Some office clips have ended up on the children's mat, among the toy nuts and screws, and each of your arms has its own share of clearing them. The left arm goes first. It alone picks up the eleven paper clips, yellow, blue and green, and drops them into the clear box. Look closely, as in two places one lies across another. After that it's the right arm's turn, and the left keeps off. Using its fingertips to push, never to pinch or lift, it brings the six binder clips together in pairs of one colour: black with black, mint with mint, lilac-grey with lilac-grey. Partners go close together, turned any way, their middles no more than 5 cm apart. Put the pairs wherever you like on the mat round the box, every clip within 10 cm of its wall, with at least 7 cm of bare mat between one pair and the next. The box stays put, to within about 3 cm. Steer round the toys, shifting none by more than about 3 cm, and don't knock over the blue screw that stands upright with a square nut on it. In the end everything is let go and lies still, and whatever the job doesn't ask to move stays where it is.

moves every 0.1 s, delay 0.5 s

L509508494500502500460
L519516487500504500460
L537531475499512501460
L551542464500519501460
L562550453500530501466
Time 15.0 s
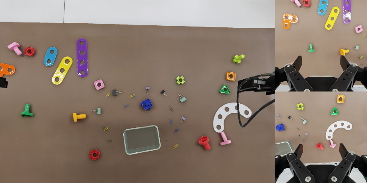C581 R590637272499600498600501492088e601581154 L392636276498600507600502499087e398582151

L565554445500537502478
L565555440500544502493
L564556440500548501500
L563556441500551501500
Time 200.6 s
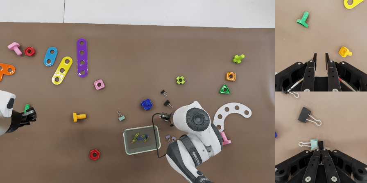C581 R543719251499600501597501477000e590586165 L401676248500600500585500552022e389582132

R472503505498483498500
R472502504498482498500
R472502503498482498500
R472502502498482498500
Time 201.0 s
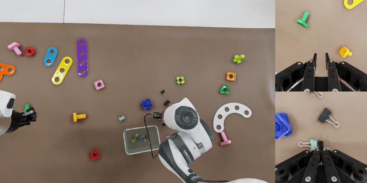C581 R532719253498600502600502492000e587588169 L401676248500600500585500552022e389582132

R473502499498492498500
R473502496498502497500
R473502494499514497500
R472502494499521497500
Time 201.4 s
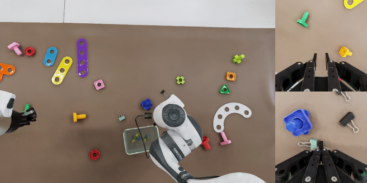C581 R524719254498600501600502505000e584590172 L401676248500600500585500552022e389582132

R472502496499526497500
R474502499499527497500
R477502503499526497500
R478503505499525497500
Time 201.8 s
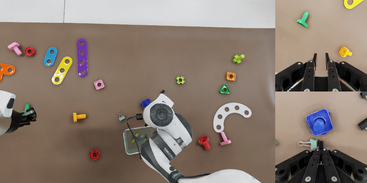C581 R514719253498600500600502506000e581592175 L401676248500600500585500552022e389582132

R483503506499521497500
R487503506499517497500
R494503506499510498500
R500502505499505498500
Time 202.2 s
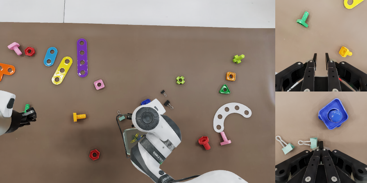C581 R504719251498600500598502479000e577594176 L401676248500600500585500552022e389582132

R503501503499502498500
R505500502
R504500501
R504500500
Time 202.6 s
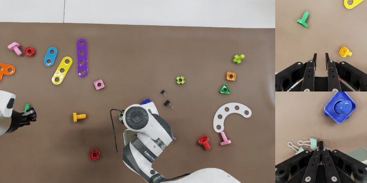C581 R498719252498600501592502460000e574596177 L401676248500600500585500552022e389582132

R503500500
hold
hold
hold
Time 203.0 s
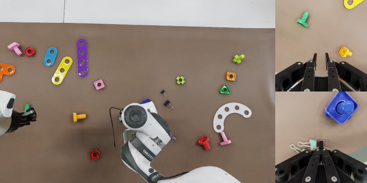C581 R498720252498600500591502459000e573597178 L401676248500600500585500552022e389582132

hold
hold
hold
hold
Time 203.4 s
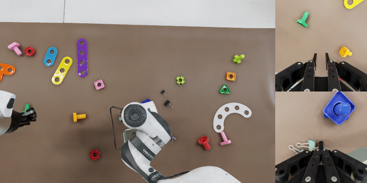C581 R499719252500600500591500459000e573597178 L401676248500600500585500552022e389582132

hold
R506482498
R511464496
R531449504500493500500
R550437512500486500500
R571436520500476501500
R583439524499469502500
R589449523498464502500
R590456521498460502500
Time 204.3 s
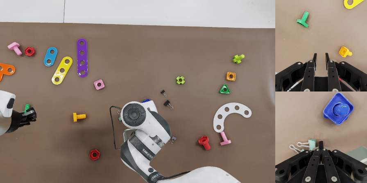C581 R500715253501600500591499459000e575595176 L401676248500600500585500552022e389582132

R588476520498459502500
R585492519498459503500
R563530511498463503500
R541561503498467503500
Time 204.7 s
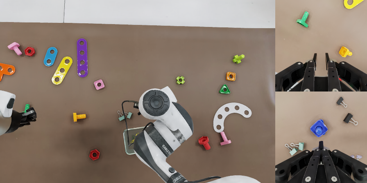C581 R525695265503600501599497490000e584589171 L401676248500600500585500552022e389582132

R514576496500476503500
R497580492500484503500
R490563492500491503500
R488545493501494502500
